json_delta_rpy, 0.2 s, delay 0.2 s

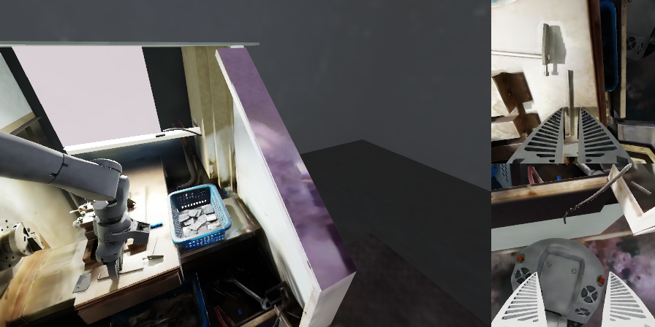R 200 -63 -207, 20 6 -98, 26 -97 0, 119. L 437 446 19, -6 24 -97, -97 -25 0, 24. Base. Camera 53 26 647, 87 0 -50, -1 -100 -1

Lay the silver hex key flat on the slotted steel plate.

{"right": {"position": {"x": -0.1, "y": 0.0, "z": 0.4}}, "left": {"position": {"x": 0.3, "y": 0.0, "z": 0.0}, "grip": 0.21}}
